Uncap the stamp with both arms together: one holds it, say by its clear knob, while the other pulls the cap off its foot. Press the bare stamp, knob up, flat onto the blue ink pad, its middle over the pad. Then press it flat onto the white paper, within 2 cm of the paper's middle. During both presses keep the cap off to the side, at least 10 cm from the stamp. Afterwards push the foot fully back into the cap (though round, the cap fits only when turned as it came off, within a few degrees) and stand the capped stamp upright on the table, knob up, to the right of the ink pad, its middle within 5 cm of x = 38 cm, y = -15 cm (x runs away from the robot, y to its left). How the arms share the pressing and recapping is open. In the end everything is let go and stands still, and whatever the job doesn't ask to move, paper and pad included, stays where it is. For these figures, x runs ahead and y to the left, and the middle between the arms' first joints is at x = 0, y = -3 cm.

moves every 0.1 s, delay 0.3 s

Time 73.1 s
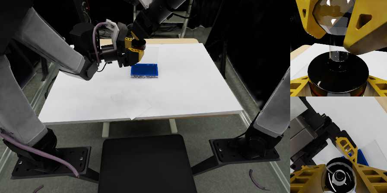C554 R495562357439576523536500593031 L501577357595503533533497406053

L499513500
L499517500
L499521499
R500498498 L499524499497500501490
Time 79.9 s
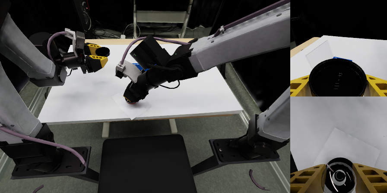C554 R488602324442578522536501593031 L467584355595501533533498406052

R498490503501500503490
R498490502
R498491502
R497491500
R498492500
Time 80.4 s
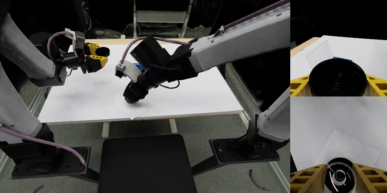C554 R488601325441578522536500593031 L467584355595501533533498406052

R498493500
R498496501
R499498501
hold
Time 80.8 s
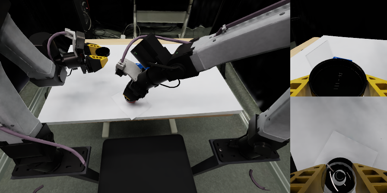C554 R488600325440577523536500593031 L467584355595501533533498406052

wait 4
R498507499
R497515498
R499523497
R504534494498499496490
R509544492497499493490
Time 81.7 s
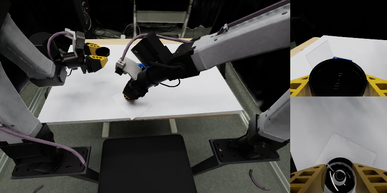C554 R487598326438575524536500593031 L467584355595501533533498406052

R511548491496499491490
R511547491496499492490
R511544492497499493490
R511539491496499493490
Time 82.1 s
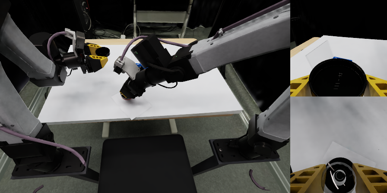C554 R485600327435571526536499593031 L467584355595501533533498406052

R511534491496499492490
R510528491496500493490
R509526492497500494490
R509526492497500494490
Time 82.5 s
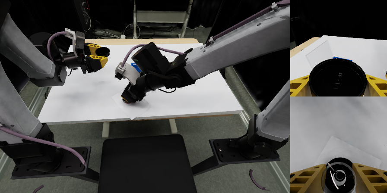C554 R485605327436572526536499593031 L467584355595501533533498406052

R510526492497500494490
R509523494497500494490
R507519494497500495490
R499508498497500495490
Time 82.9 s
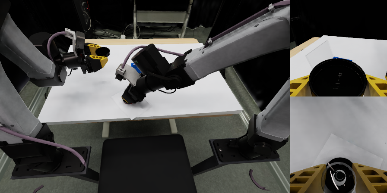C554 R485606326436573525536499593031 L467584355595501533533498406052

R491497502497500495490
R489474504498500496490
R489454504
R493432513501500503490
